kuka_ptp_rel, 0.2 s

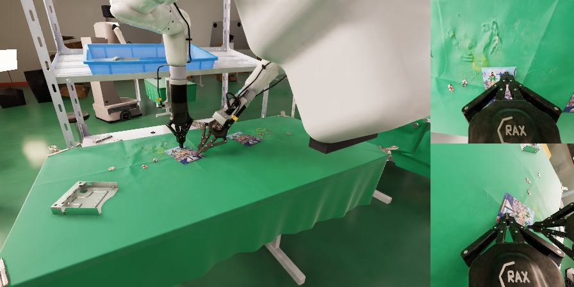R joints 84 -62 -77 81 -84 -43 -12, 340 90 15, 3 71 -71, 72 48 50, 0. L joints -116 82 99 -59 93 78 -154, 441 121 14, 4 0 -100, 22 -98 0, 0. Camera -345 385 381, 81 -43 -40, -47 -88 0

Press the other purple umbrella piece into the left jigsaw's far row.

R: PTP_REL {A1 1.93, A2 1.02, A3 -0.17, A4 2.65, A5 -0.62, A6 -1.16, A7 3.26}
L: PTP_REL {A1 -1.80, A2 -0.11, A3 -0.51, A4 -1.05, A5 -0.90, A6 1.65, A7 -0.36}
